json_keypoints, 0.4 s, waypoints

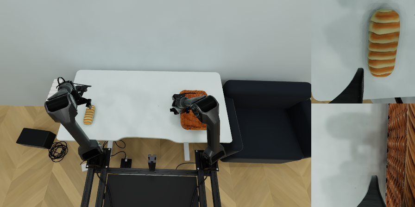R 321 -196 55, 17 -28 -95, 1 -96 28, 54. L 305 460 129, -2 -1 -100, -1 -100 1, 85. Camera -152 -4 1084, 46 0 -89, 2 -100 2
{"right": {"points": [300.5, -162.6, 168.8, 320.4, -160.5, 44.8, 321.1, -231.1, 65.6]}, "left": {"points": [307.4, 461.3, 249.4, 304.5, 407.4, 130.0, 305.2, 512.5, 128.8]}}

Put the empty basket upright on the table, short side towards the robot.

{"right": {"points": [304.2, -158.8, 176.3, 326.9, -154.7, 52.8, 327.4, -226.5, 73.0]}, "left": {"points": [307.6, 461.5, 249.5, 304.7, 407.5, 130.1, 305.3, 512.8, 128.9]}}
